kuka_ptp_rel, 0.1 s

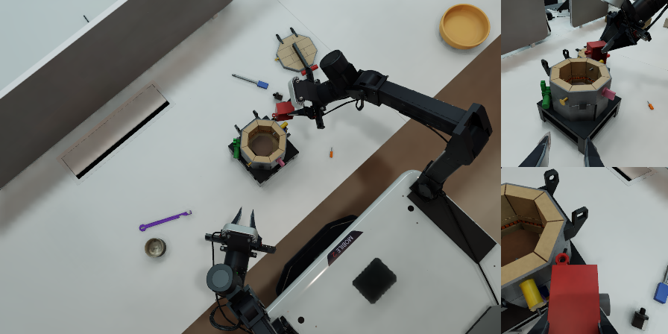R joints 9 96 75 -26 -34 -35, 429 -142 162, 44 64 -63, 83 -56 2, 33. L joints -4 55 33 5 49 16, 294 156 225, 57 -79 -21, -81 -58 -1, 27. Camera 204 200 1200, 17 -13 -98, -69 -73 -2

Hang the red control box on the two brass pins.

R: PTP_REL {A1 -0.05, A2 0.04, A3 -0.03, A4 0.06, A5 -0.02, A6 -0.04}
R: GRIP(22.0)
L: GRIP(28.2)
